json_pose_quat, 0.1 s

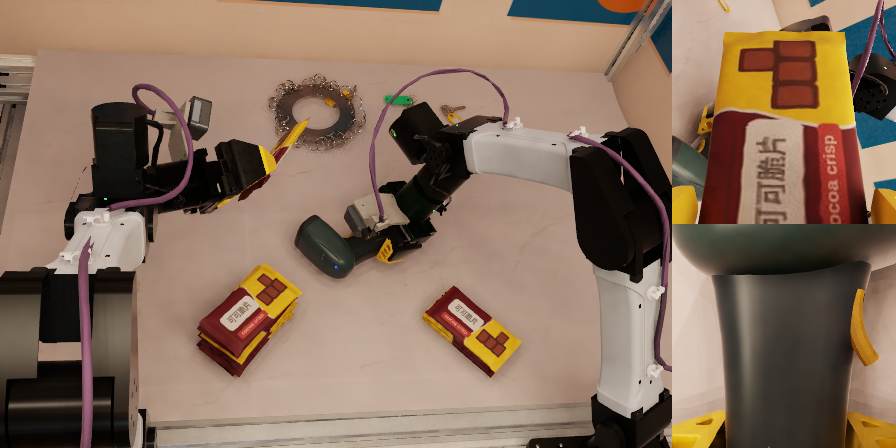R 350 -44 21, -9 44 -90, 91 41 11, 38. L 325 152 215, 39 -90 -20, -34 -34 87, 66. Camera -239 205 887, 58 -18 -80, -10 -98 14
{"right": {"position": [0.350, -0.044, 0.021], "rotation": [0.156, -0.517, -0.825, -0.166], "gripper": 0.038}, "left": {"position": [0.325, 0.152, 0.215], "rotation": [0.572, 0.774, -0.024, 0.269], "gripper": 0.066}}

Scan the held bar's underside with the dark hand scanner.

{"right": {"position": [0.349, -0.044, 0.025], "gripper": 0.000}, "left": {"gripper": 0.024}}
